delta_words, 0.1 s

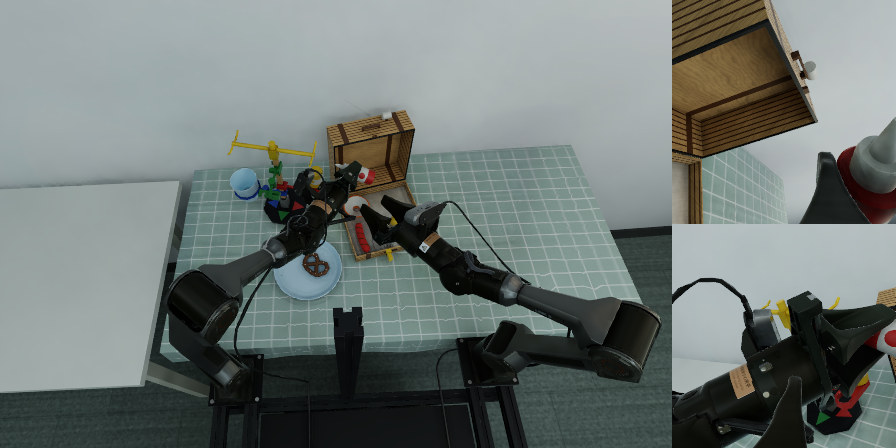R 67 679 430, -66 3 75, 68 43 59, 62. L 20 714 547, 50 8 86, 35 -93 -11, 34. Camera 981, -2 87 50, 100 2 0

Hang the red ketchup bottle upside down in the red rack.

R left 23 up 11 away 22 tipnear 4 cw 3 tipleft 8 close 7 L left 23 up 23 away 2 ccw 2 tipright 9 close 34
